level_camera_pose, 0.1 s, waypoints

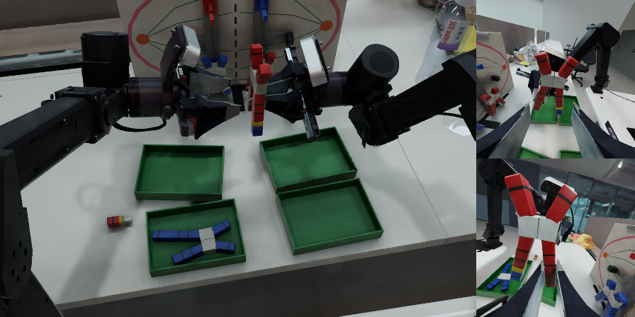R 27 521 526, -97 -11 -21, -19 -21 96, 16. L -14 489 493, 97 16 19, 21 -16 -96, 62. Camera 715, 0 79 61, 100 0 0
R507630381403489479481479596016 L496622373597516519521484404062

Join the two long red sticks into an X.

R507630382403489480483480596000 L497616374598511517517499401068
